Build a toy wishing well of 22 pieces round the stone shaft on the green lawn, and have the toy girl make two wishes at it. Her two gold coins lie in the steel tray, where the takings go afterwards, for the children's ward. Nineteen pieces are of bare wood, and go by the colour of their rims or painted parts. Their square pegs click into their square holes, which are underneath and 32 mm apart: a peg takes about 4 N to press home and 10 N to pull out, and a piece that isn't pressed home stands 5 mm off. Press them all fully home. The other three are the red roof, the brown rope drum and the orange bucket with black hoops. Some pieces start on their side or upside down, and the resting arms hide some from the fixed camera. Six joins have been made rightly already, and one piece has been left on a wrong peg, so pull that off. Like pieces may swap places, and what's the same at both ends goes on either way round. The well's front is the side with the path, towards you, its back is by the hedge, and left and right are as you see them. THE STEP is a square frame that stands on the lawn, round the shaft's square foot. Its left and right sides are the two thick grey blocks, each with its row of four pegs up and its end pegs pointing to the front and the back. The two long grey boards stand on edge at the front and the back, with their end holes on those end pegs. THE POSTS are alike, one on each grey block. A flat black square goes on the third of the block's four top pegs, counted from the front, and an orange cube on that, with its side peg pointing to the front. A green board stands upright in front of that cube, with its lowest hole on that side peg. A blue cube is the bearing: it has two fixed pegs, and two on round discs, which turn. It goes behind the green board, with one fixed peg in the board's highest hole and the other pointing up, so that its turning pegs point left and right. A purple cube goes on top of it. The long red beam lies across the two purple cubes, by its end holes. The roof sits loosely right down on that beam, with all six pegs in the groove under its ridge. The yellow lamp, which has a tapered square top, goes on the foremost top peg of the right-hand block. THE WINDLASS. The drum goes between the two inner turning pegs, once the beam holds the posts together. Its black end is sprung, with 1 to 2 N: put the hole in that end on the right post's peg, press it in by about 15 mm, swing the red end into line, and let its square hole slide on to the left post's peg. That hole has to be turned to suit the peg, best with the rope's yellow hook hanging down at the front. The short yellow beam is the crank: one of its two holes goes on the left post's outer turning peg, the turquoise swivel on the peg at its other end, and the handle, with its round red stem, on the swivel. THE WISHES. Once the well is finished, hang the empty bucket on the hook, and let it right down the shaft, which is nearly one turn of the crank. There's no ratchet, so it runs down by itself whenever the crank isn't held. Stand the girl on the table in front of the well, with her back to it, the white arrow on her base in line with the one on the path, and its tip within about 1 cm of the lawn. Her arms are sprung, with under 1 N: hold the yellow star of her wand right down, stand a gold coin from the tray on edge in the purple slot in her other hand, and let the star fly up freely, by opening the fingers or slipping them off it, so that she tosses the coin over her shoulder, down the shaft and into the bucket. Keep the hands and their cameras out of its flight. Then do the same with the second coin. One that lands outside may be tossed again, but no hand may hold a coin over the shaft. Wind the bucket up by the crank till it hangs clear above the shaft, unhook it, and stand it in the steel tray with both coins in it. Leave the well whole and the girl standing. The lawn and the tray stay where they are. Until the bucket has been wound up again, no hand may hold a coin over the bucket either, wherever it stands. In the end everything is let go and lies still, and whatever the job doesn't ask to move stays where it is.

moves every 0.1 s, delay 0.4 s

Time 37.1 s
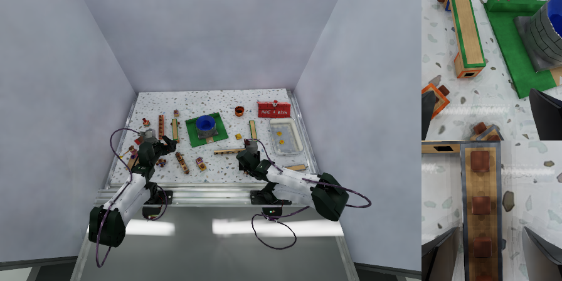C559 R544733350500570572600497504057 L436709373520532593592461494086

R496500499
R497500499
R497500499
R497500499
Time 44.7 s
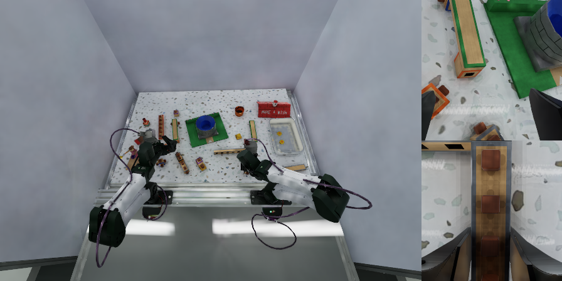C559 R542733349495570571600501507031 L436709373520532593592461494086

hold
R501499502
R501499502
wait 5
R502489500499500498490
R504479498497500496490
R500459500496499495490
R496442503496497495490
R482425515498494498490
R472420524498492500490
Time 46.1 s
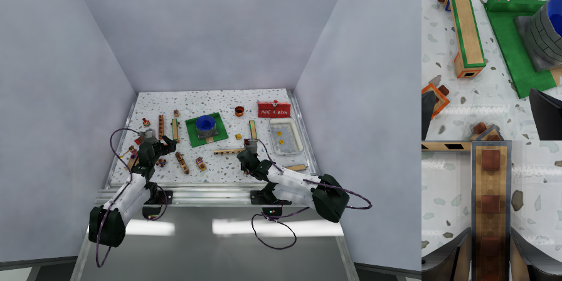C559 R543732349495571570600500506032 L436709373520532593592461494086

R457428540498490501490
R446438552499487503490
R441458564500486503490
R440472572501485503490
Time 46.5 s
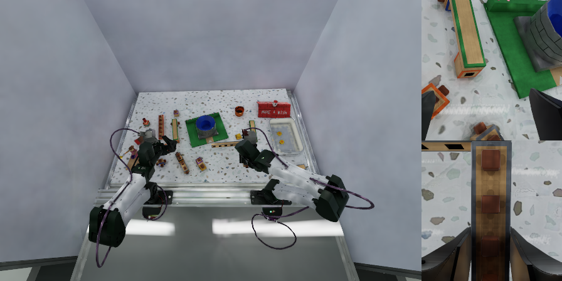C559 R538712354495570571600499507032 L436709373520532593592461494086

R442487578503486504490
R444494583504486505490
R451502581506487506490
R457506579507487506490
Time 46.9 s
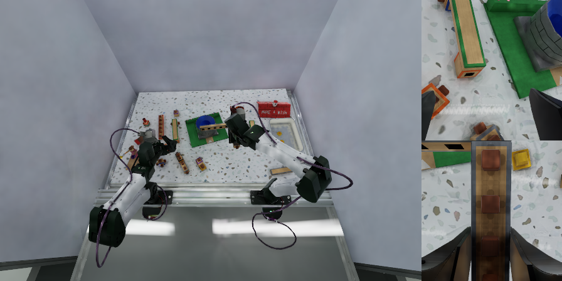C559 R524695372491571570599499513032 L436709373520532593592461494086

R466510569507488506490
R471511562508489506490
R478512549508491507490
R483512540508492507490
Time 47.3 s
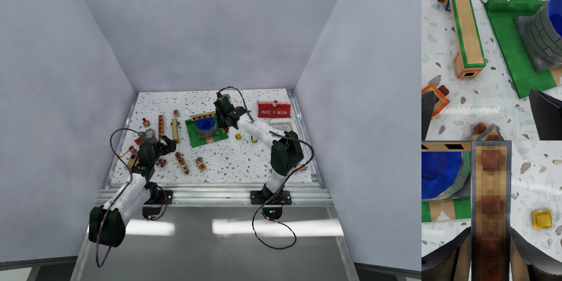C559 R512699397487572568598498520032 L436709373520532593592461494086

R489511526507493507490
R494512515507494506490
R498515502504495505490
R501519493500496503490
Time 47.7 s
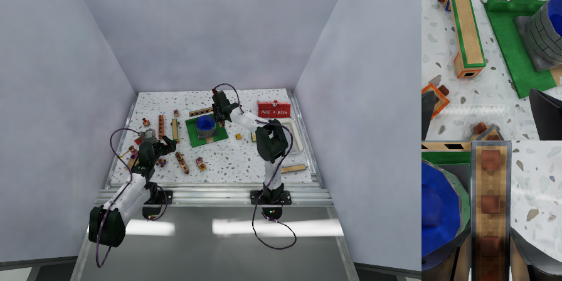C559 R508710413485572568597498525032 L436709373520532593592461494086

R497507495501496503490
R493495501503496505490
R491489504504496505490
R491488504504496505490
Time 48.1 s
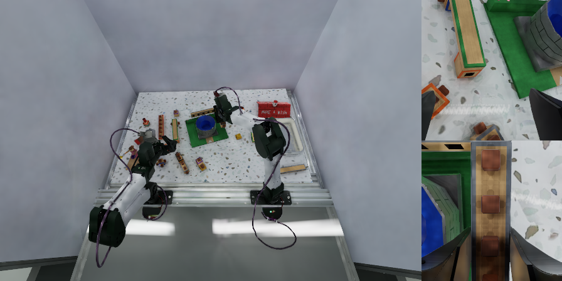C559 R510718416484571569597498525032 L436709373520532593592461494086

R492490502503496505490
R492490502503496505490
R492490502503496505490
R492490502503496505490
